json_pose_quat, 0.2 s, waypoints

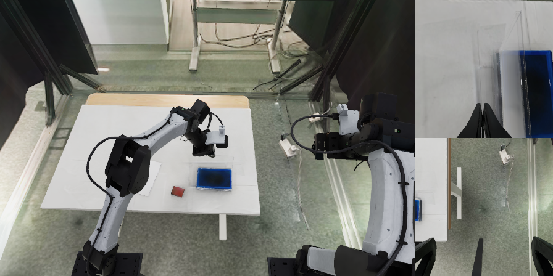R 274 -349 305, 45 1 -90, 1 -100 -1, 98. L 389 -18 69, -8 -51 -86, -100 4 7, 4. Camera -109 -2 903, 57 1 -82, 3 -100 1
{"right": {"position": [0.274, -0.349, 0.305], "rotation": [0.005, -0.973, -0.003, -0.229], "gripper": 0.098}, "left": {"position": [0.389, -0.018, 0.069], "rotation": [0.217, 0.675, -0.687, 0.160], "gripper": 0.004}}

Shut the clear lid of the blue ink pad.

{"left": {"position": [0.365, -0.023, 0.086], "rotation": [0.206, 0.665, -0.692, 0.187]}}
